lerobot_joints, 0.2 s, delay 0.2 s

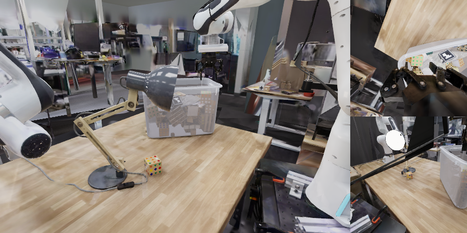R joints -29 21 -15 -94 2 114 27, 481 -452 328, -4 -5 -100, 95 31 -5, 73. Camera 283 589 505, 32 -88 -35, -94 -35 1
{"j1.pos": -28.8, "j2.pos": 20.6, "j3.pos": -15.5, "j4.pos": -93.5, "j5.pos": 2.1, "j6.pos": 113.9, "j7.pos": 26.6, "grip.pos": 83}

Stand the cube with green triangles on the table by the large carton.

{"j1.pos": -30.1, "j2.pos": 25.5, "j3.pos": -15.6, "j4.pos": -86.2, "j5.pos": 3.7, "j6.pos": 110.2, "j7.pos": 27.6, "grip.pos": 83}
